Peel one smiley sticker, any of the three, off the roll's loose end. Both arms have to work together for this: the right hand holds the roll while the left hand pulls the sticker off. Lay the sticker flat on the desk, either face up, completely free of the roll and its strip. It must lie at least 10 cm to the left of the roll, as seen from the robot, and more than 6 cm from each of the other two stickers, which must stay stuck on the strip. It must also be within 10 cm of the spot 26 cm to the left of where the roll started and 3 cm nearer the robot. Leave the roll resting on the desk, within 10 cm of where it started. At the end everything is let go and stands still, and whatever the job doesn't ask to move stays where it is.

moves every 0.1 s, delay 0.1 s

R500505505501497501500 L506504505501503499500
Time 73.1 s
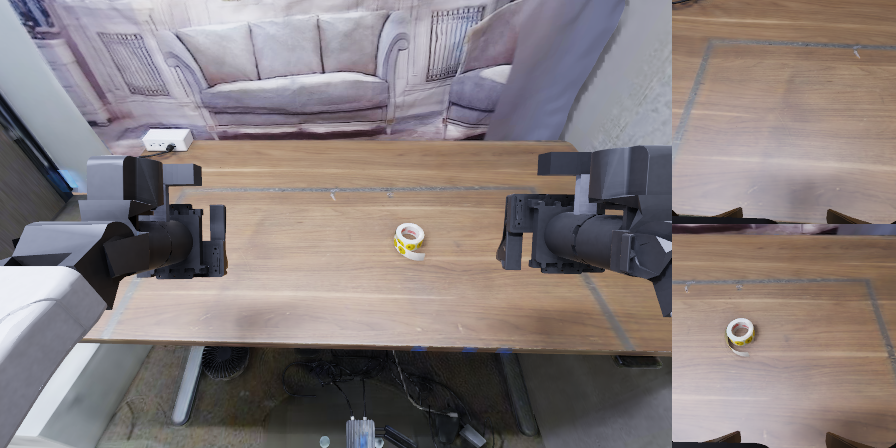C546 R575600335503566575600500496074 L447605337500571570600500500074

R499510510502493501500 L513508509502506499500
R499518518503488502500 L522515516503511498492
R497529524503483503500 L532524521503516498492
R496534521501483503500 L532531518501517498500
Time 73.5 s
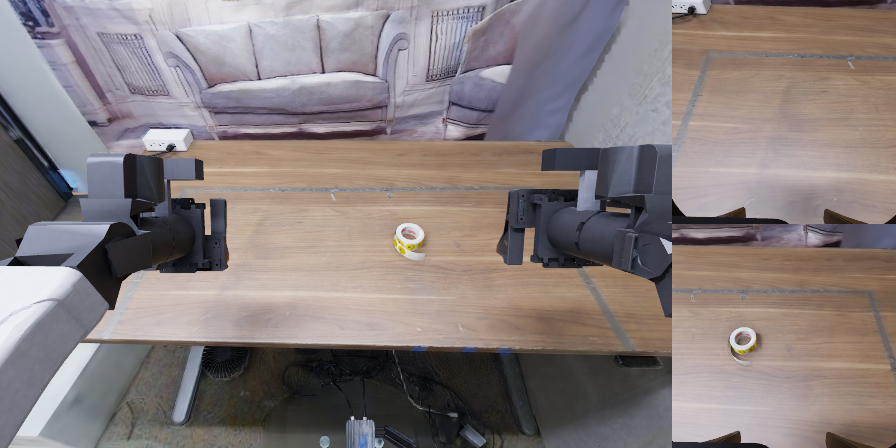C546 R576599339498561579600501502074 L450603341504566575600500495063

R493538523501481503500 L534538519499518497496
R492536524502479503500 L536540520499519497494
R493530523503481503500 L533535518500518497500
R493532523503481504500 L536536519501519498496
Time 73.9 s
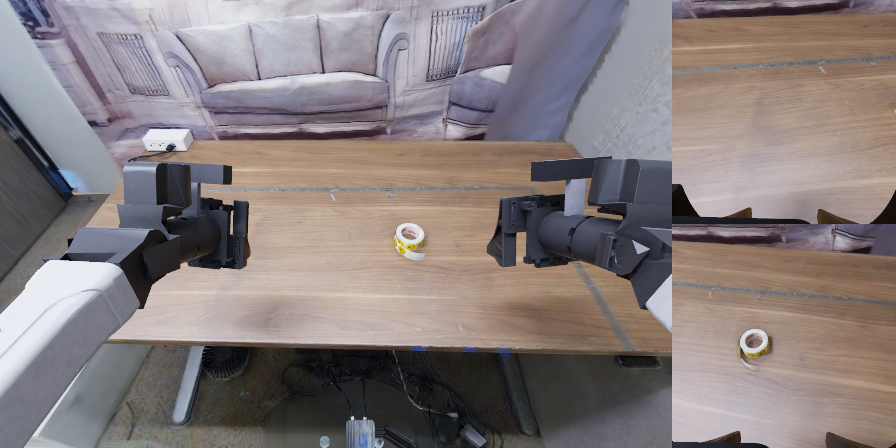C546 R575607346484559579598504517074 L459609348517563576598498480063

R492534523503480504500 L537536519501520498494
R493533520503481504500 L534534517501518498500
R493536520503480503500 L536537516501519498496
R493536520503479504500 L537538516501520497493
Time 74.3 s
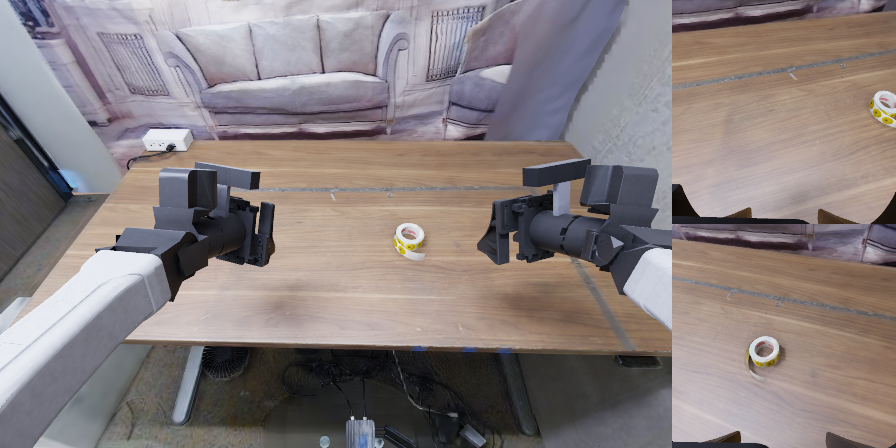C546 R574613354470555578594506532074 L468614355529559575594497466051

R493533517503481503500 L534536514501518498500
R493533518503481504500 L535538514500519498496
R494529521505480504500 L537538514501520498494
R495524520505482504500 L534535512501518498500
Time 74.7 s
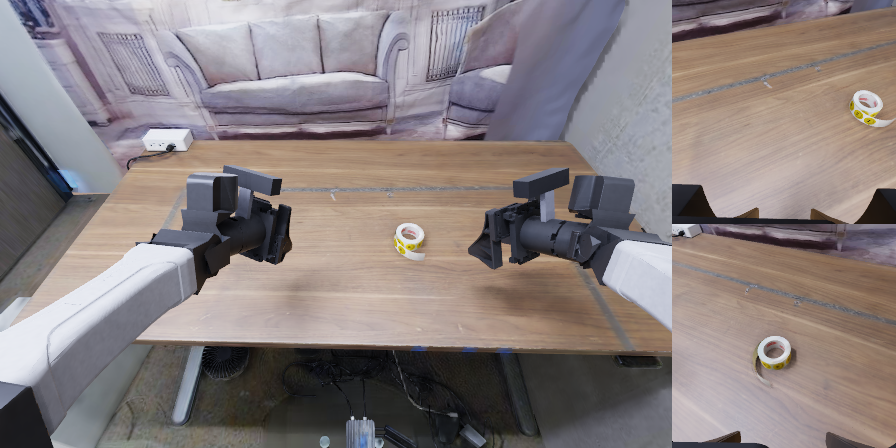C546 R573622359457552574588508546074 L476620360540555573588497453045

R496523522506481503500 L536534514502519497496
R495521523507480503500 L538529517503520497493
R496518522507482503500 L534524516504519497500
R496523521507482504500 L537523518505519497496
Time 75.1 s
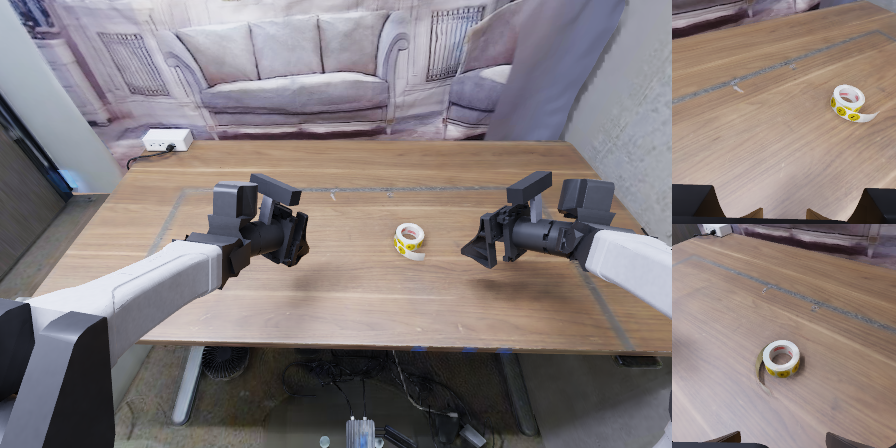C546 R572629367442547567578508562074 L486629366554553566579496439042

R496527519506481505500 L539522519506520497494
R497525518505483504500 L536520518505519497500
R497527518505481504500 L537524517505520497496
R495529517505480505500 L538527515504521497494
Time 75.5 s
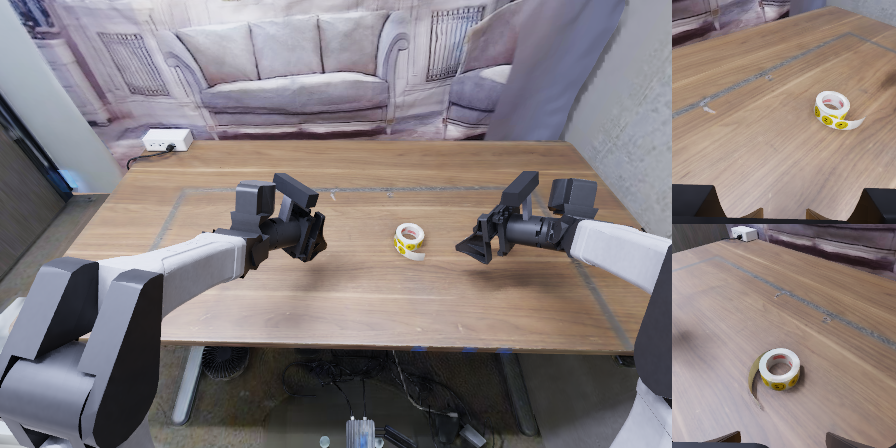C546 R572634375432541560568505573074 L495633373565547559569497427031

R495527511502483505500 L533524511504518497500
R494534508500481506500 L536526509502516498500
R493537506499479507500 L538525506501513498500
R494531503498484506500 L531521505501510499500
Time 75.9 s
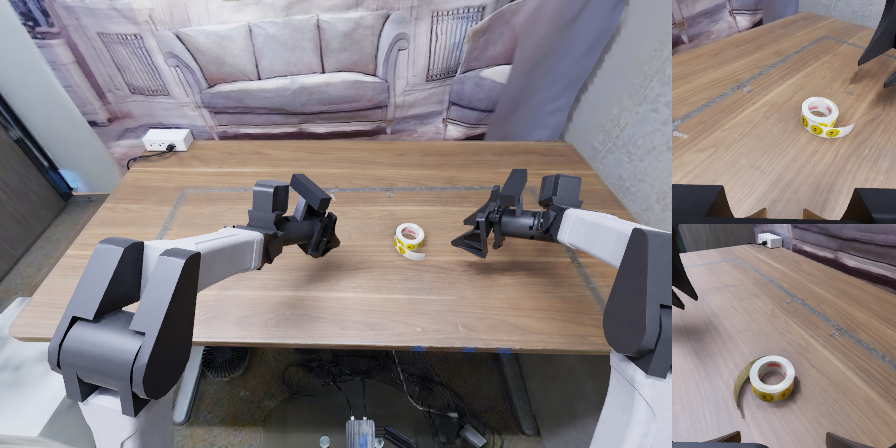C546 R571639385421535550553498585074 L504638379573543553558500419032

R489533497496486506500 L529521501500508500500
R484532492494488506500 L524521498498505500500
R484529498495489505500 L522520500498504500500
R482528496494490505500 L518521499497503500500
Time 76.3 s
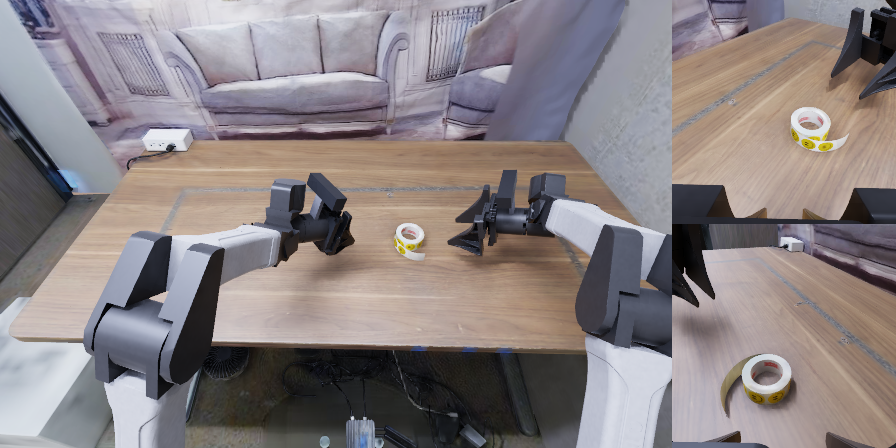C546 R571644389416533543544496590074 L511638381577541550554502416032

R478526492493492505500 L514521498496502501500
R476523490493493505500 L510521498496501501500
R477521489493494504500 L509521498496500501500
R481521491493495504500 L508522497495500501500
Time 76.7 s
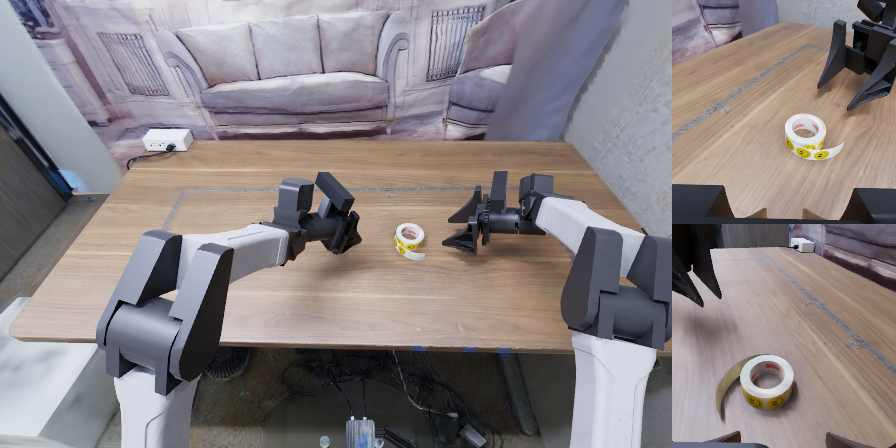C546 R566646389413532538539496592074 L514638381578540549552502415032

R484522492493495504500 L507523497495500501500
R485522493493496504500 L505523498495499502500
R484522493493496504500 L503523498495499502500
R485520491492496504500 L503522498495499502500
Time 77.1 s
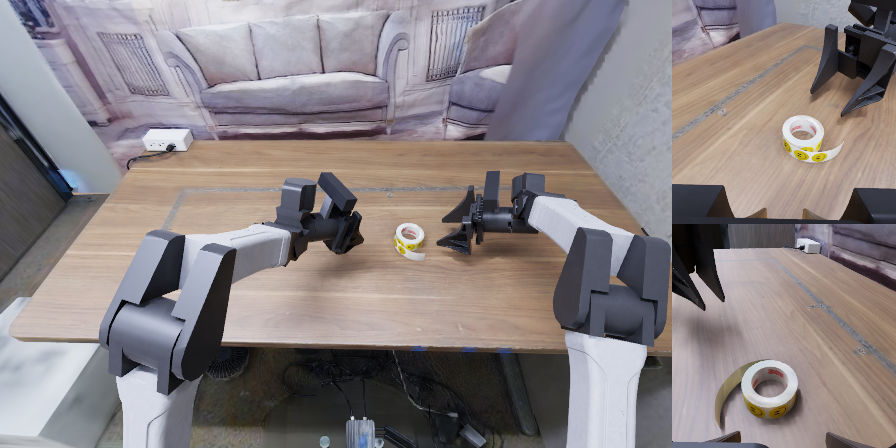C546 R564647390412532536537496593074 L515638381578540549552503415032

R488519491493497504500 L503523497495499501500
R490518490493497504500 L503523497494499502500
R492519489493498503500 L503524497494499502500
R492519489493498503500 L503524497494499502500
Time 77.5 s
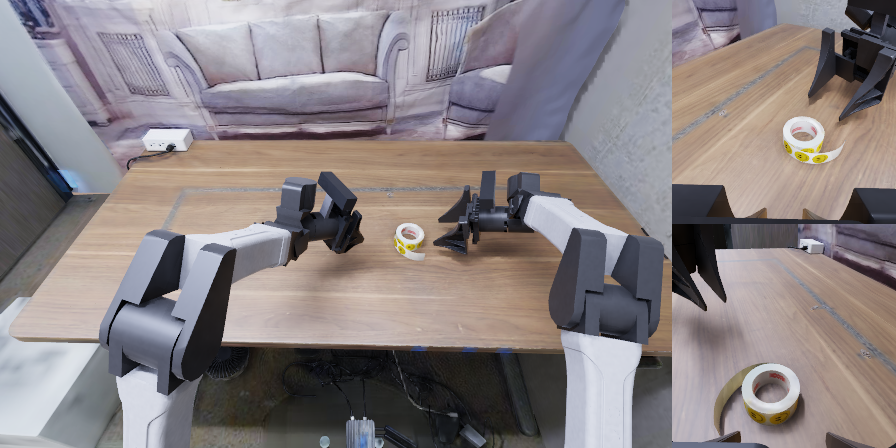C546 R563647391412532535536497593074 L515638381578539549552503415032

R493519490493498503500 L503524496494499502500
R493519490493498503500 L502525496494499502500
R493519489493498503500 L502525496494499502500
R493519490493498503500 L502525496494499502500
R493519490493498503500 L502525496494499502500
R493519490493498503500 L502525496494499502500
R493518490493498503500 L502523496494499502500
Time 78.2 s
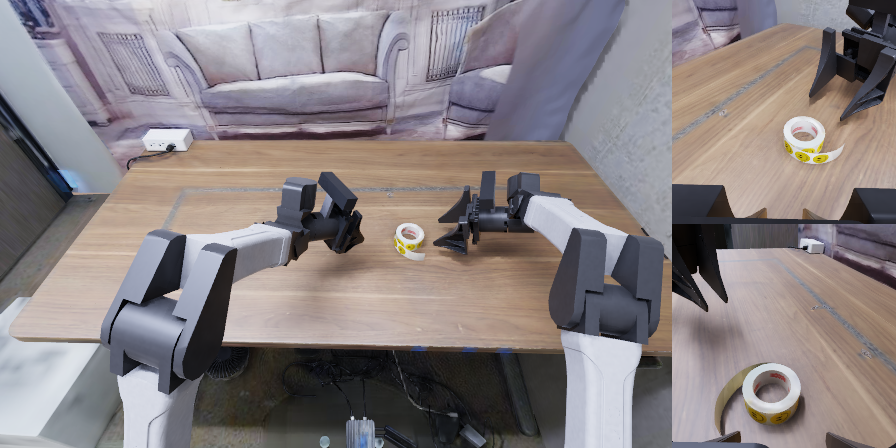C546 R563647390412532535536497593074 L515640381578541548552502415032

R493518490493498503500 L502515496496500501500
R493517491494498503500 L501505498
R493513493495498503500
R494511494496498503500
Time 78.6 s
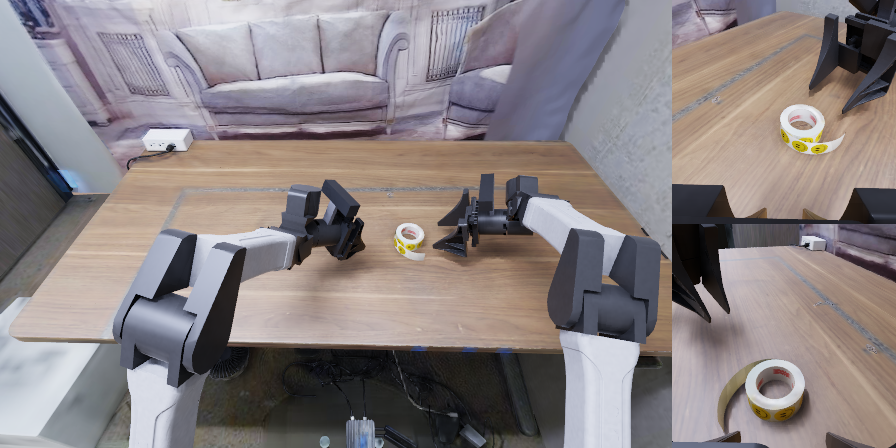C546 R562649389412532534535499594074 L516644380577543547552500415032

R494511494496498503500
R494512493496499502500
R494512493496499502500
R494512493496499502500
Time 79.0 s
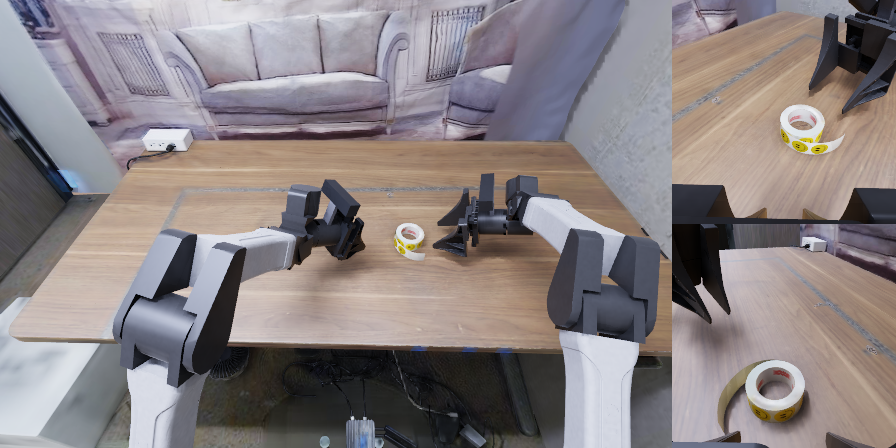C546 R562649389411532533535500594074 L516644381577542547552500415032

R494512493496499502500
R494512493496499502500 L499501498
R494512493496499502500 L499501498
R494512493496499502500 L499501498
R494512493496499502500
R495511494496499502500
R496508496497499502500
R498506498
R499506498
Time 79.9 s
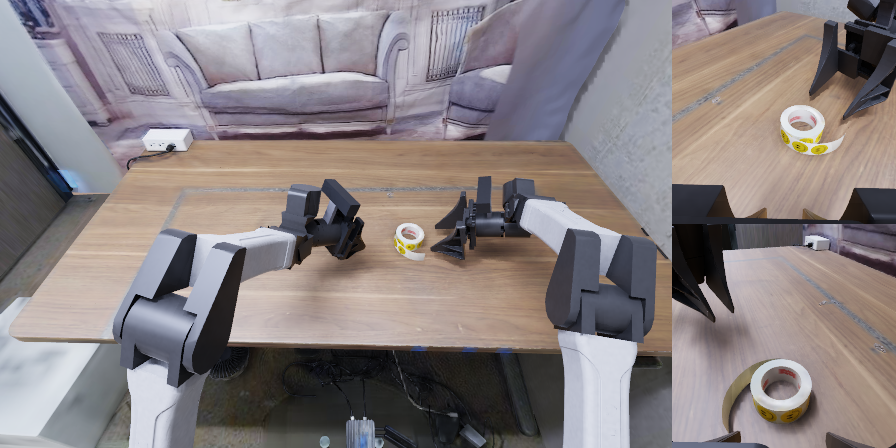C546 R561650388411532532534502594074 L516644380577543547552500415032

R500505498
R500504498
R500504498
R500505499
R500505499
R500505499
R500504499
R500503499
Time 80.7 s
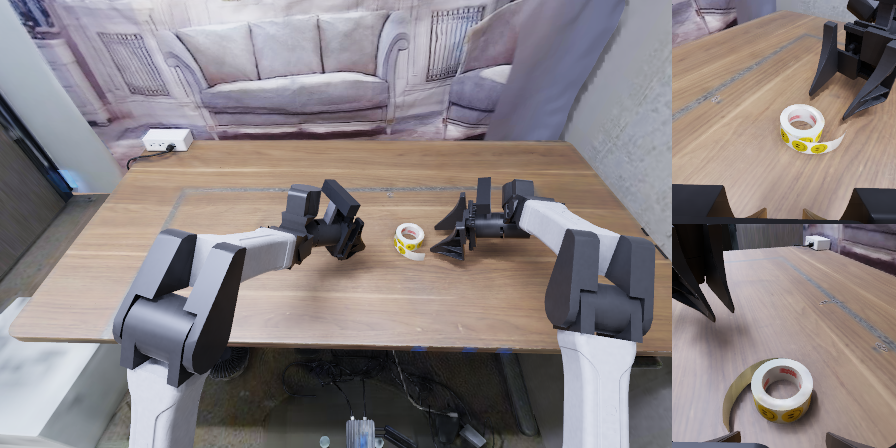C546 R561651388411531532534502594074 L516644380577543547552499415032

R500503499
R500503499
R500503499
R500503499
R500503499
R500503499
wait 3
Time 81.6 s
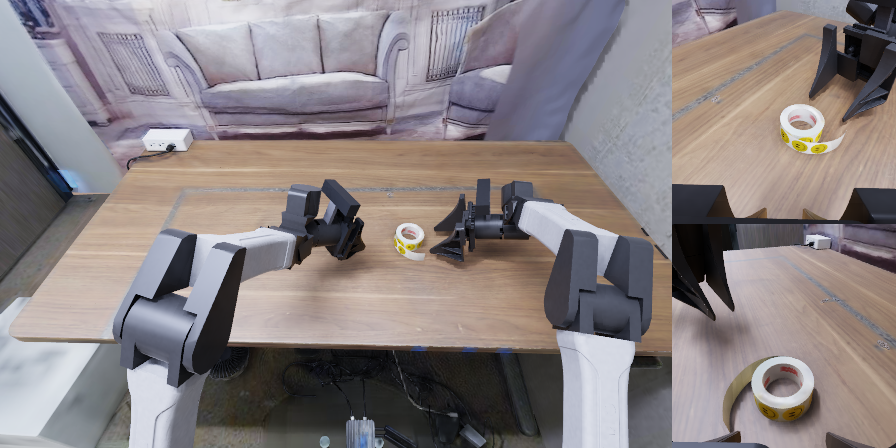C546 R561652388410531531534503594074 L516644380577543547552499415032

hold
R495501502500499500500
R490503504500498500500
R482504507500496500500
R476505508500495500500
R478504506500496500500
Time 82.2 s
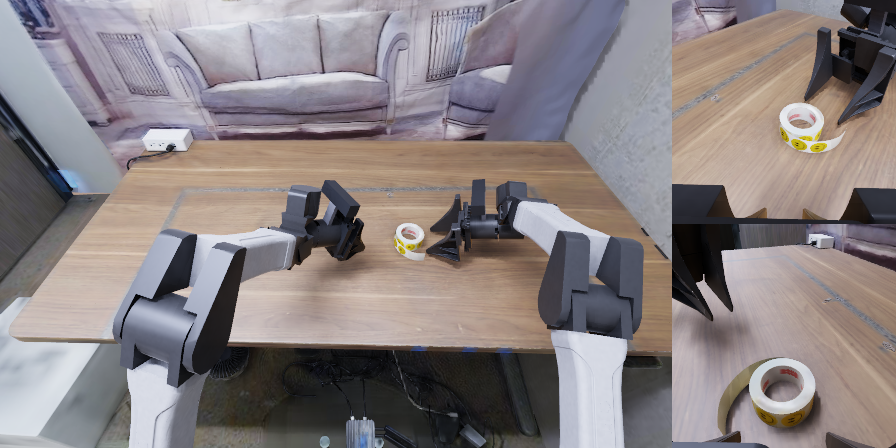C546 R557654390409531529531503595074 L516644380577543547552499415032

R483502503500497500500
R490500503
R495499505500499500500
R495499506
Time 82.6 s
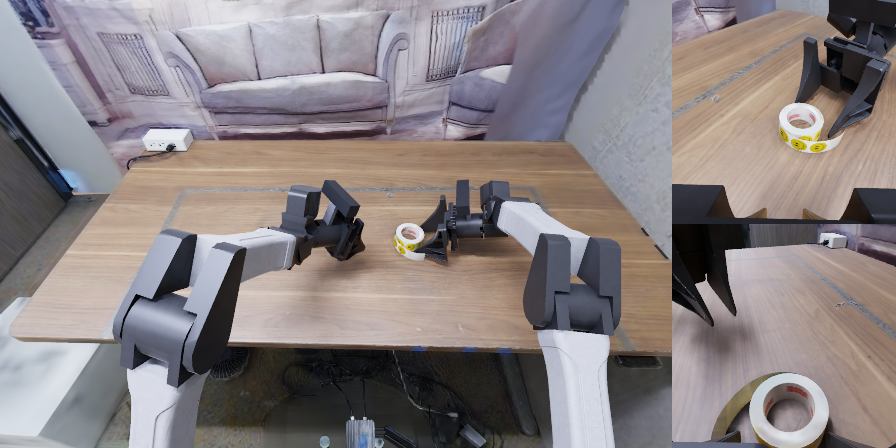C546 R551655390408531525528503596074 L516644380577543547552499415032

R493499505500498500500
R491500502
R490501502
R493501500
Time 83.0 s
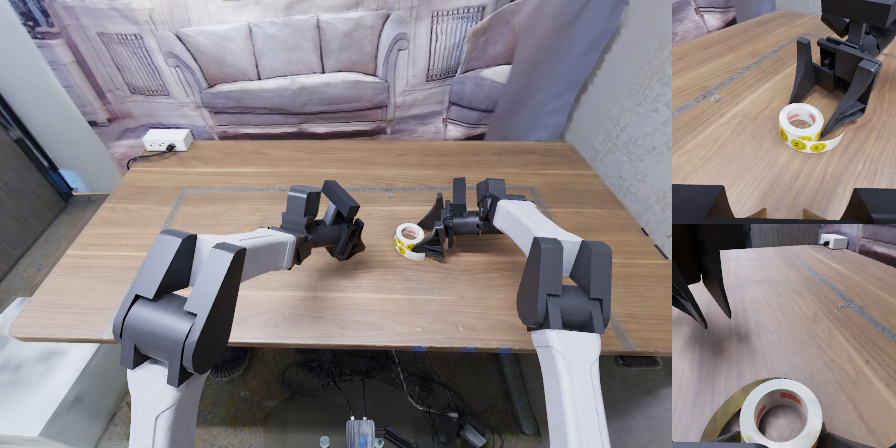C546 R549655392408531524526503597074 L516644380577543547552499415032

R497500500
L504500503
L508500505500501500500
R500500501500500500460 L512501507500502500500
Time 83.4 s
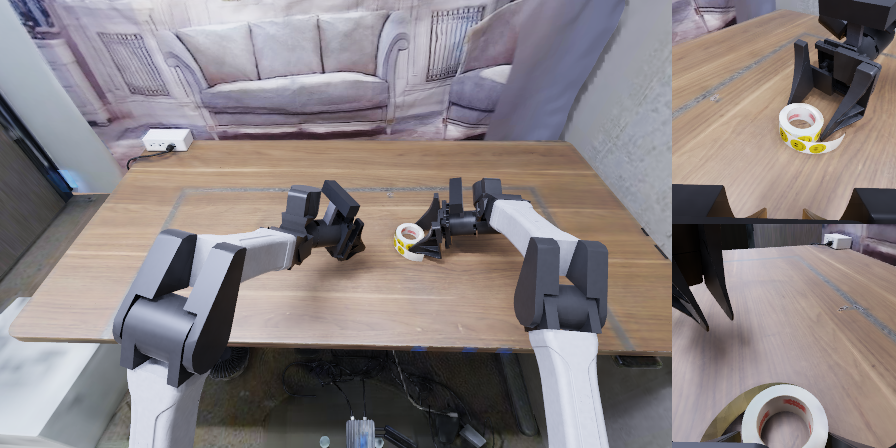C546 R548655392408531523525503597074 L516644380577543547552499415032

R501500501500500500460 L517502510500503500500
R501500501500500499460 L521502512501504500500
R501500501500500499460 L522509511500504500500
R501494501500500499460 L516515505498503501500
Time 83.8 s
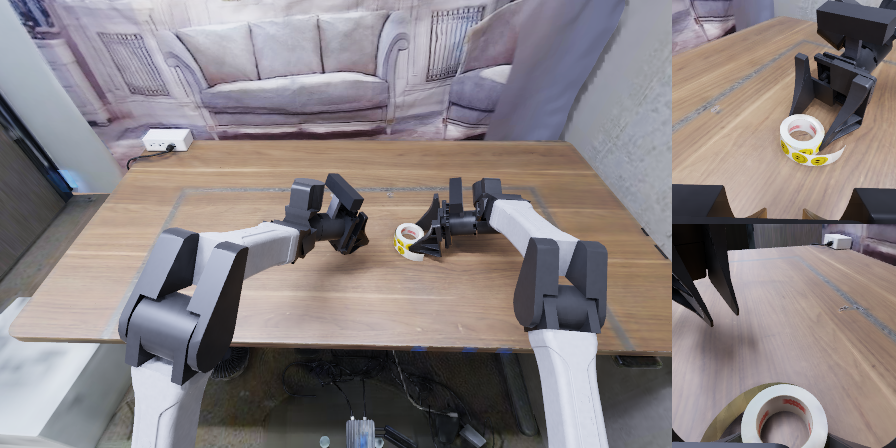C546 R548655392408531523525504597065 L519641383579541546550501414032

R501488500 L510517503498502501500
R501481499 L507515502
R501477499501501499490 L506512504
R502473499 L506511503
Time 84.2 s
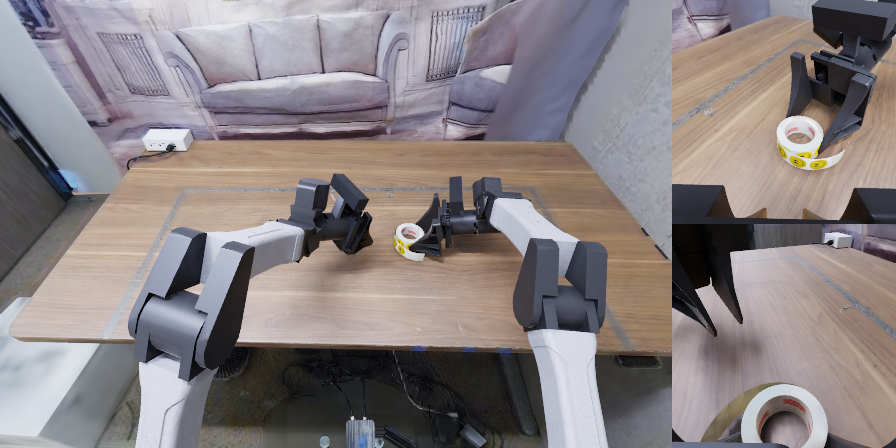C546 R548655391408531522525506597065 L521642383579542545550500413032

R502472500503502499490 L506511503
R499474500503502499490 L506511504
R497475501504501499490 L506511504
R495477506506501498490 L506511504
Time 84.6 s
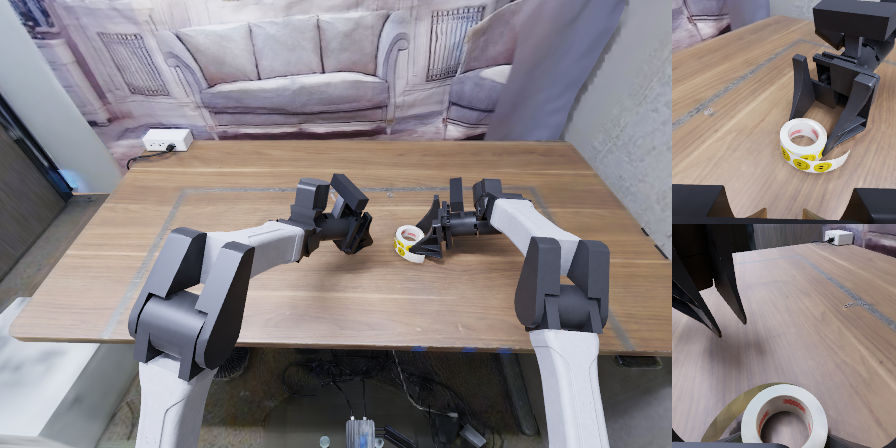C546 R548655389408531522526510596065 L521642383579542545550500413032

R493478508507500498490 L506511504
R493478508507500498490 L506512504
R492480508507499498490 L505510503
R494481508507499498490 L504506501
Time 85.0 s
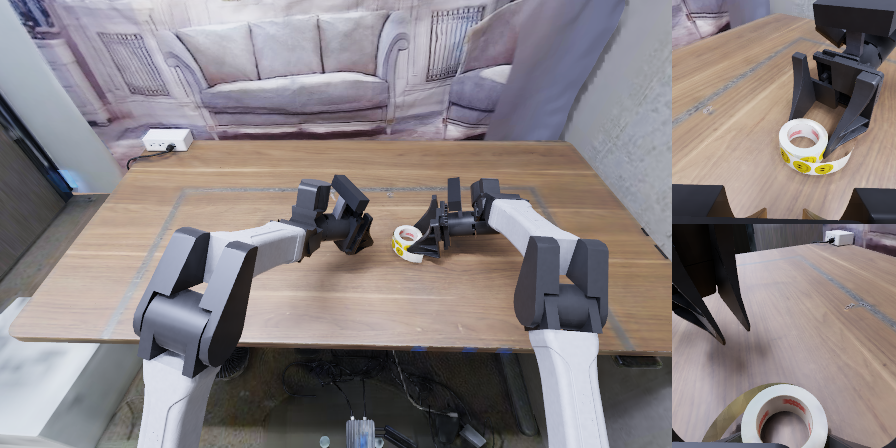C546 R546655389407531521525510596064 L521645383579543544550499413032

R498481509507500498490 L504501501
R500481510507501498490 L504499502
R501481510507501498490 L504499502
R501481510507501498490 L504499502
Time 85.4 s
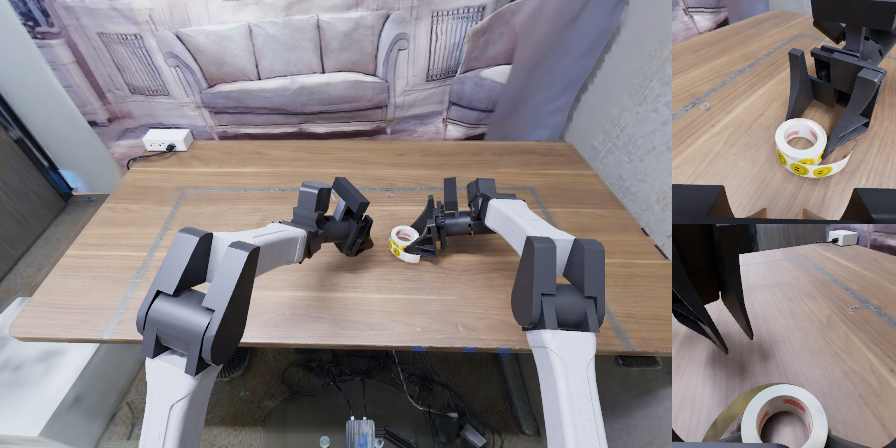C546 R545654389407531520525510596064 L521645383579543544549499413032

R501481509507501498490 L503499502
R502481509508501498490 L503499502
R501481509508501498490 L503499502
R501482509507501498490 L502500502
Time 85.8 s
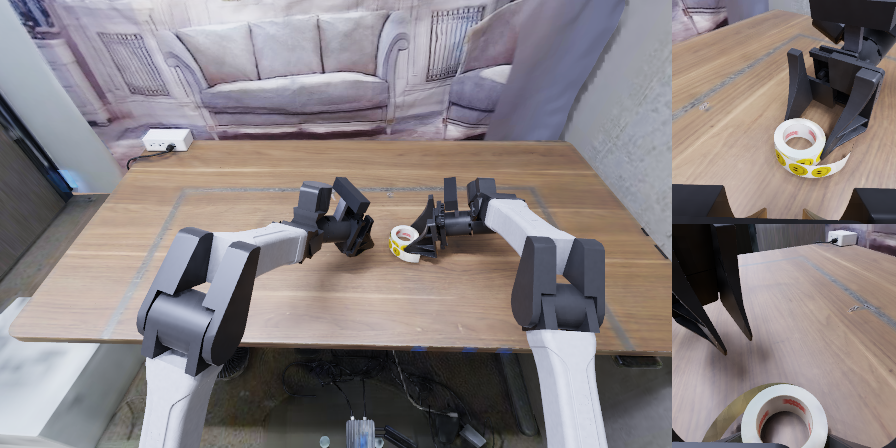C546 R545654390407531521525510596064 L521645383579543544549499413032

R501482508507500498490 L503500502
R501482507507500498490 L502500502
R501481507507500498490 L502500502
R501482507506500498490 L501501502
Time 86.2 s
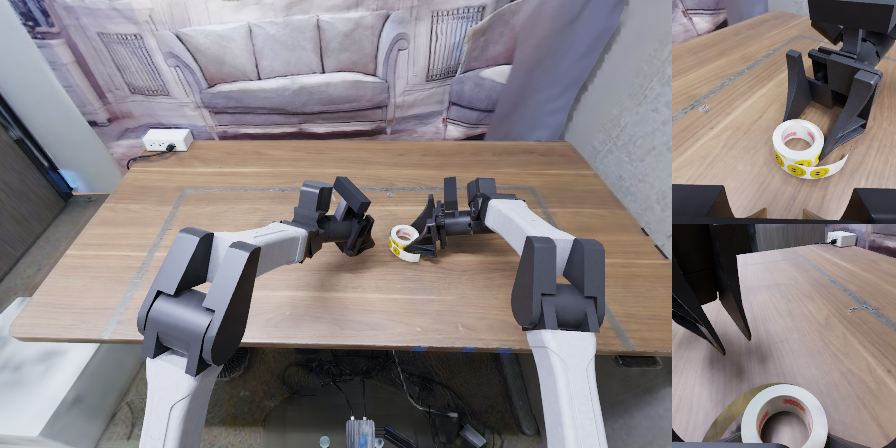C546 R545654390407531521525510596064 L522645383579543544549499413032

R501481507506500498490 L501501502
R501482507506500498490 L501502502
R501484506506500498490 L501502502
R501485505505501498490 L501502501
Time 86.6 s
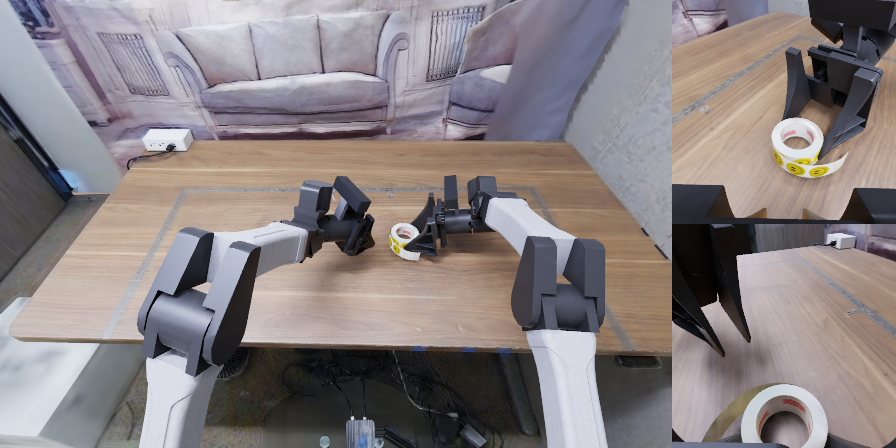C546 R545653390407531521525508597064 L522645383579543544549499413032

R501485505505501498490
R501485505505500498490
R501485505505500498490
R501485505506500498490
R501485505505501498490
R501485505505500498490
R501485505505500498490
R501485505506500498490 L500499502
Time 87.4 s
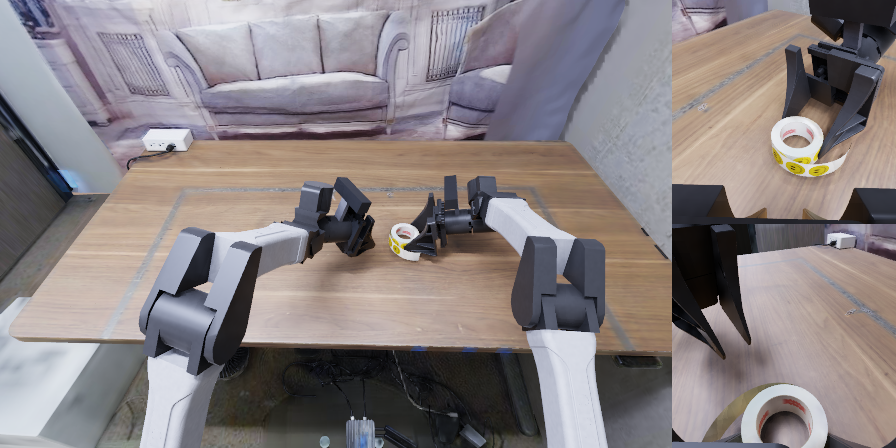C546 R545653390407531521525509596064 L522645383579543544549499413032

R501485505506501498490 L500498502
R501485505505500498490 L500498501
R501485506506500498490
R501483506506500498490
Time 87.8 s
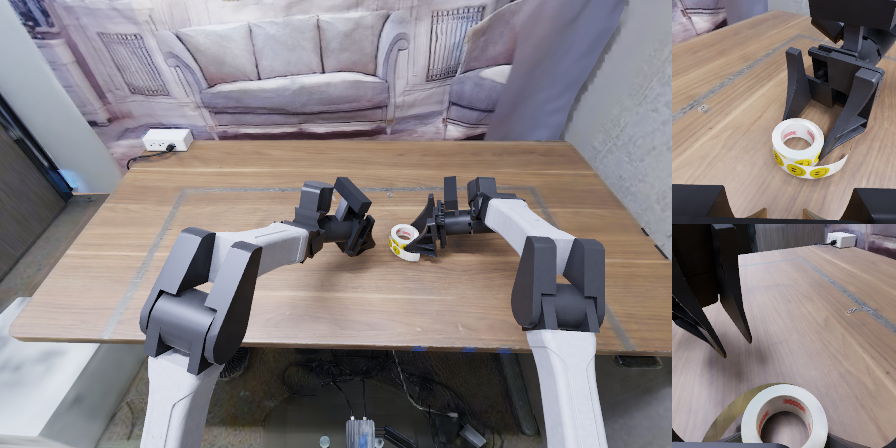C546 R545654390407531521525509596064 L522645383579543544549499413032

R501483506506501498490
R501484506506500498490
R501487505505500498490
R501489504504500499490
R501491504503500499490
R501494502502500499490
R501496502501500500490
R500498501
R501498501
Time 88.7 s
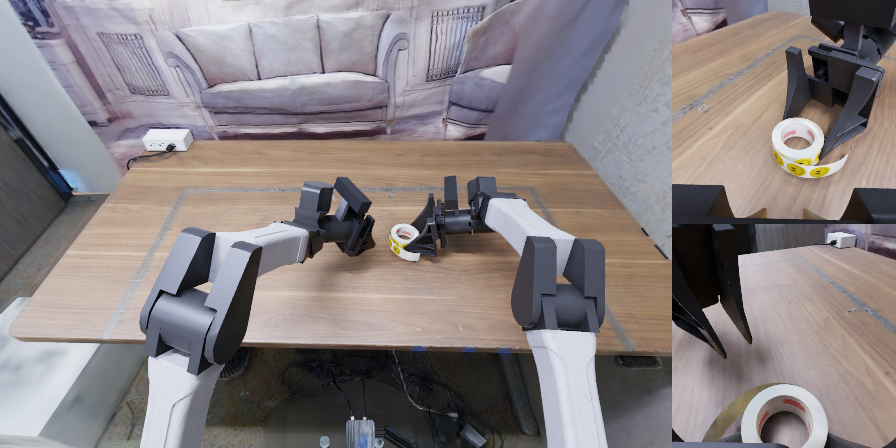C546 R545654390407531521525509596064 L522645383579543544549499413032

R501498501
R501498502
R500498501
R501498501
R501498501
R501498502
R501498501
R501498501
R501498502
R501498501
R501498501
R501498502
R501498502 L505505502
R501498502 L511509503
R501497502 L518515505
R500497502 L522519507
R501497502 L518517508
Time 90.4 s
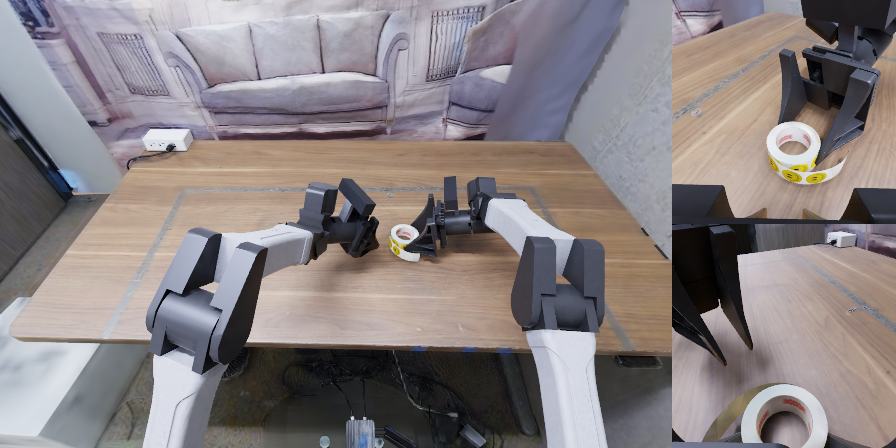C546 R545654390407531521525509596064 L527648383580542542547500412032

R501497502 L512511509
R501497502 L507504511499496500500
R501497502 L506500512500496500500
R501497502 L507501511500496500500
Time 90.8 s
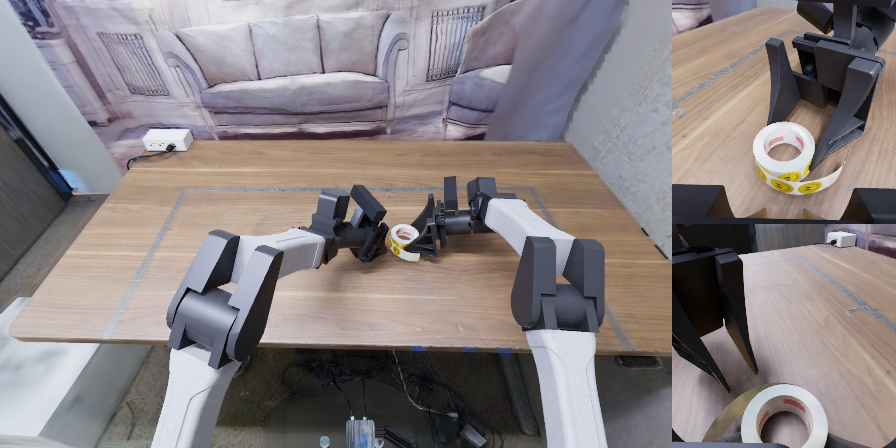C546 R545654390407531521525509596064 L530650384580543542546500411032

R500497502 L508505507498497500500
R500497502 L509508505497497500500
R501497502 L509509505497497500500
R500497502 L508508505497496501500
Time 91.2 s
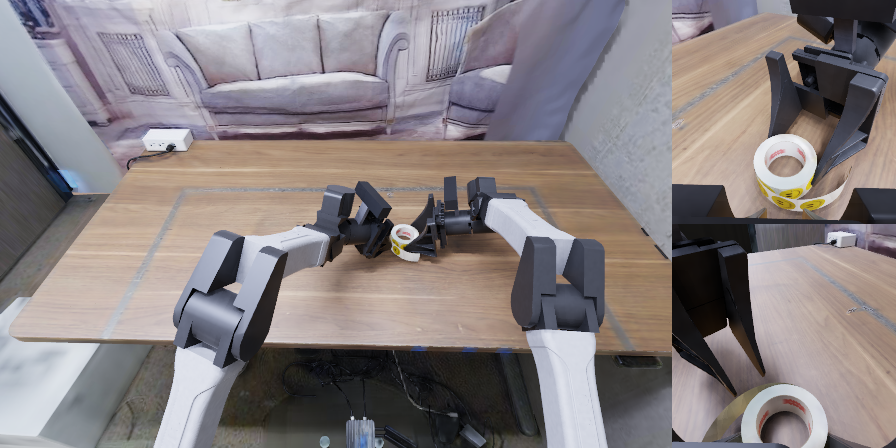C546 R545654390407531521525509596064 L533649385581541542546501411032

R501497502 L508507505497496501500
R501497502 L507507505497496501500
R500497501 L504508505496496501500
R500497502 L501509504496496501500
